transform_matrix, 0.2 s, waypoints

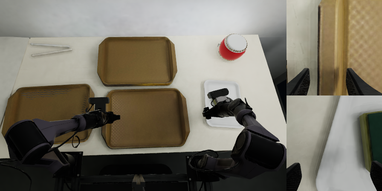R 261 -373 76, 27 4 -96, 28 -96 4, 85. L 215 164 46, 30 5 -95, 8 -100 -2, 47. Camera -12 -13 942, 36 -1 -93, 3 -100 2
right matrix: 0.920 0.279 0.274 0.261 0.279 -0.959 0.037 -0.373 0.273 0.042 -0.961 0.076; gripper: 0.085
left matrix: 0.951 0.080 0.299 0.215 0.070 -0.997 0.045 0.164 0.302 -0.022 -0.953 0.046; gripper: 0.047

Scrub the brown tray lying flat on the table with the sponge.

right matrix: 0.903 0.338 0.263 0.277 0.335 -0.940 0.059 -0.414 0.267 0.035 -0.963 0.084; gripper: 0.091
left matrix: 0.955 0.061 0.289 0.218 0.070 -0.997 -0.020 0.162 0.287 0.039 -0.957 0.050; gripper: 0.046
